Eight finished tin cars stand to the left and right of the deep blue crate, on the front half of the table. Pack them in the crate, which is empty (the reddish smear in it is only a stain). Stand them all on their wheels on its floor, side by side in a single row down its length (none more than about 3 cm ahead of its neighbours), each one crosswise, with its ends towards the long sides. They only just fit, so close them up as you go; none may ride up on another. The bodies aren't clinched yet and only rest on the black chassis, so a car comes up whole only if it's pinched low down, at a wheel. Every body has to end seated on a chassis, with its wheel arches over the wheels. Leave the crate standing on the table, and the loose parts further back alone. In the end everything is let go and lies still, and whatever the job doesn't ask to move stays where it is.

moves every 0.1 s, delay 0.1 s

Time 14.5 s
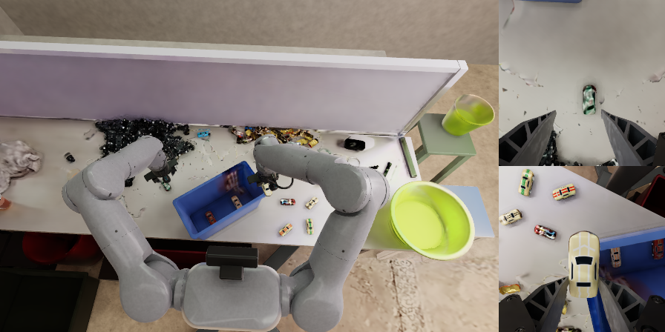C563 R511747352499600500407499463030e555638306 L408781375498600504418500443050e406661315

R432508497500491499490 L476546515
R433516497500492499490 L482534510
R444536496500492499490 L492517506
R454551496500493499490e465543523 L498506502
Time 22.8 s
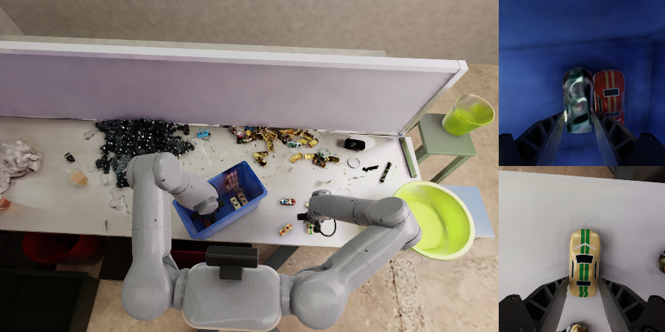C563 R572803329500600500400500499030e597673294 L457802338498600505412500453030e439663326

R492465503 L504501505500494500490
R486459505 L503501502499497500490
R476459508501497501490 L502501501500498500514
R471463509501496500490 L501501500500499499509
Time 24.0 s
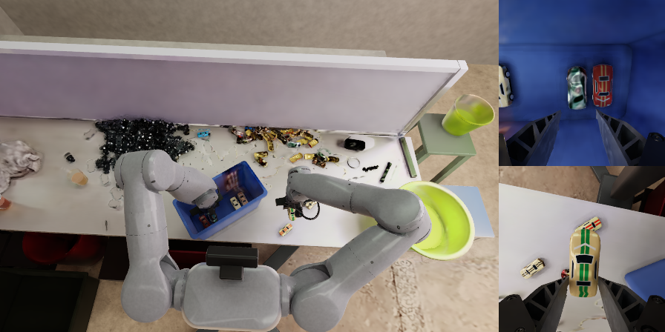C563 R542762335499600500401499486030e589652295 L457783339497600504415499448052e435646318

R465469509500492499490 L498434503501500499531e477455463
R463472510501492499490 L495435504500500499511e472460459
R456476512501491499490 L482441506
R449479512501491499490 L471446508500499498500
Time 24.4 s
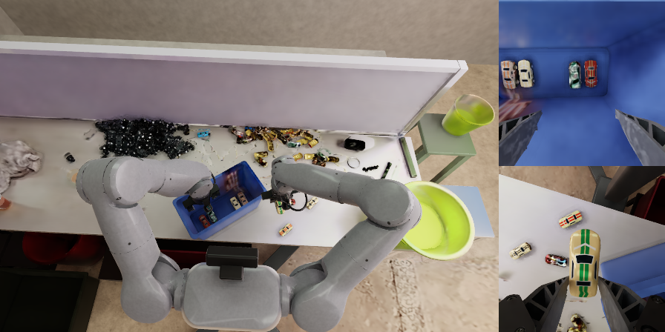C563 R529752338499600500403499477030e580646299 L455760339497600503414499448082e427631306

R441486514501490499490 L454460510
R436493513500489499490e450502529 L445472512500499498500
R433499513500489499490e448509529 L438485511e459505477
R431502512499490500490 L437491512499498498500e460511482
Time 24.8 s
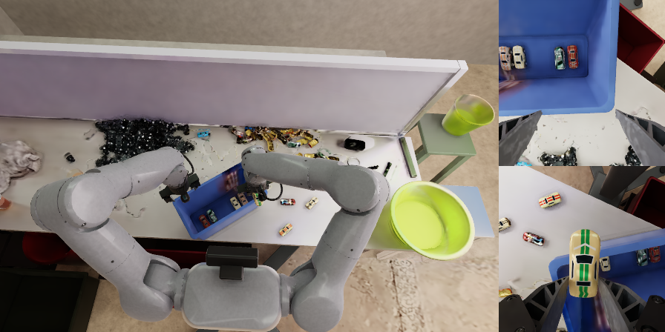C563 R502746345500600501407500464030e559644309 L433745344498600502414499449082e413626291

R432508511499490500490 L441495510498498498500
R434514512500491499490 L441495510
R453537506500492499490 L455497507
R471557501499492500490 L469498505
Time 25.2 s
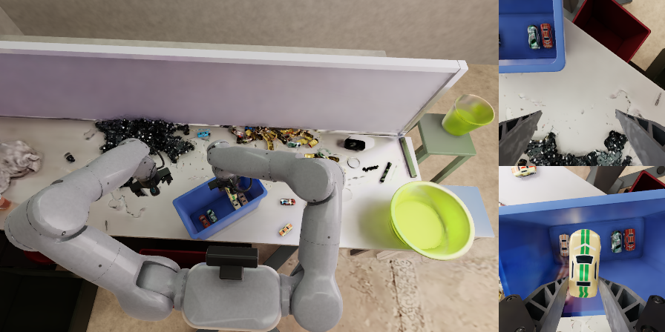C563 R478752351500600502412501453030e541653317 L410743347499600500414499448082e402630286

R489569495498494500490 L486499502
R496571494498496500490 L495499501e494504498
R499570493 Le496503498
R499568494
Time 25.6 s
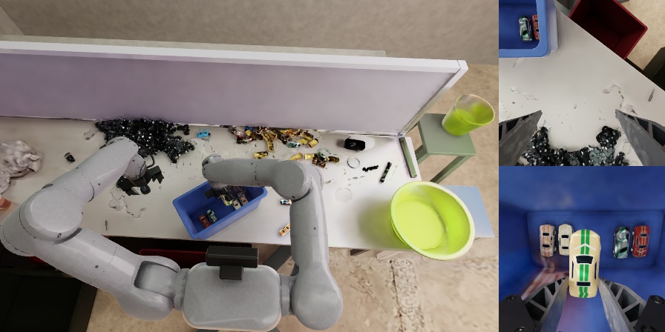C563 R476779351499600501415500447030e534669322 L406743348499600500415500448082e399632285

R499552495
R499538495
R498519497
R499507497
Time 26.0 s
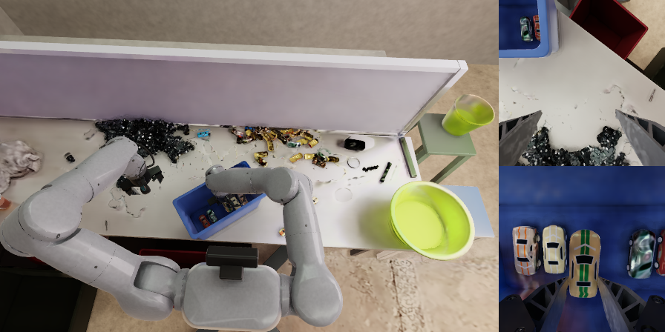C563 R476795350500600500415500447030e530681323 L406743348500600500415500448082e399632285

hold
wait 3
R499509497500497500490
R500518496500494500490
R504520496499494499490
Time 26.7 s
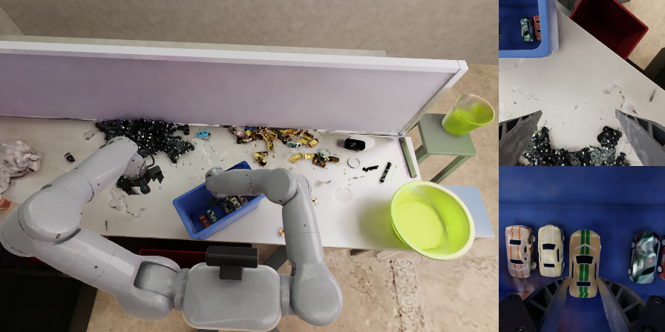C563 R476798349499600501417500444030e530684323 L407743348500600500415500448082e399632285

R508517498499496499490
R511510503
R514504506
R516500509
